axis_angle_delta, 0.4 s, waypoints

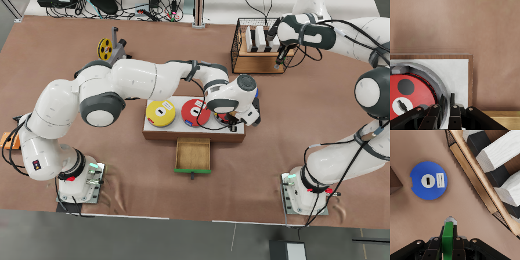R 521 -392 230, -1 0 -100, 88 -48 0, 14. L 218 -169 122, 0 -1 -100, -100 -2 0, 12. Camera -248 -16 1116, 40 1 -92, 5 -100 1

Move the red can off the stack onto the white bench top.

right position: 0.0 0.0 0.0; gripper: 0.0
left position: 0.0 0.3 12.8; rotation: 0.81 0.34 0.49 0.8; gripper: 1.2
